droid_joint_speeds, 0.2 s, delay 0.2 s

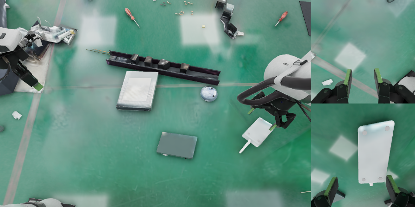R joints 8 15 -19 -128 14 124 20, 460 -403 100, -26 17 -95, -61 -79 3, 90. L joints 7 -9 10 -136 -10 118 61, 428 433 234, -9 -22 -97, -58 -78 23, 46. Camera 120 -39 851, 43 6 -90, 15 -99 0

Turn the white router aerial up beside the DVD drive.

[-0.02, 0.07, 0.01, -0.01, 0.05, 0.07, -0.04, 0.01, 0.00, 0.00, 0.00, 0.00, 0.00, 0.00, 0.00, 0.50]
